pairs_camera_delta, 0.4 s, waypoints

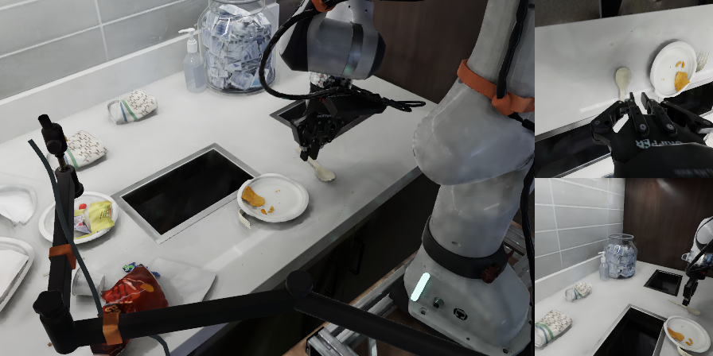R 94 -53 1107, -19 83 53, -84 14 -53, 22. Camera 726, 1 -76 -65

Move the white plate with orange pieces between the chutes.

position x=-10 y=-13 z=-29 rotation rx=-10.2 ry=-15.7 rz=+10.4 grip=-1
